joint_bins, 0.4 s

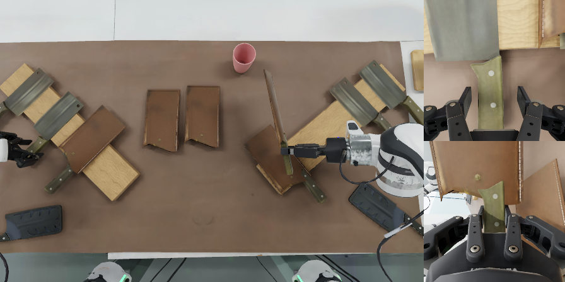R joints -5 3 -2 -134 71 105 -57, 491 -235 141, 4 92 -39, 20 -39 -90, 34. L joints -27 10 48 -127 -23 134 87, 511 624 43, 10 -11 -99, -72 -69 0, 63. Camera 436 -8 860, 12 0 -99, -1 -100 0

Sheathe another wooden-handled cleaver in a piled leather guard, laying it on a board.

118 139 116 143 106 104 121 0 128 128 128 128 128 128 128 183
